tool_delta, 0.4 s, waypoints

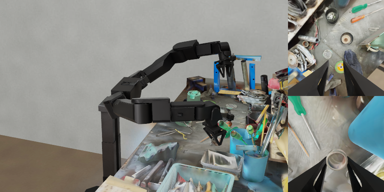R 335 740 1423, 23 97 10, 38 0 -92, 49. L 488 584 1958, 14 92 -36, -93 0 -36, 38. Base. Camera 800, 0 34 94, 100 0 0

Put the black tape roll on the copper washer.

R500500500500500500496 L500499498500500500500 B500500500
